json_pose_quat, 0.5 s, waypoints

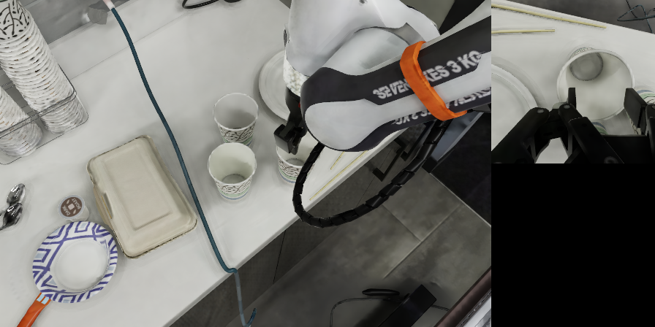R 477 92 144, 0 0 -100, -21 98 0, 53. Camera 238 399 777, 37 -28 -89, -62 -78 -1
{"arm": {"position": [0.477, 0.092, 0.144], "rotation": [0.002, 0.104, -0.995, 0.001], "gripper": 0.053}}

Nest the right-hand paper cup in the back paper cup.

{"arm": {"position": [0.478, 0.091, 0.125], "rotation": [0.003, 0.104, -0.995, 0.001], "gripper": 0.054}}
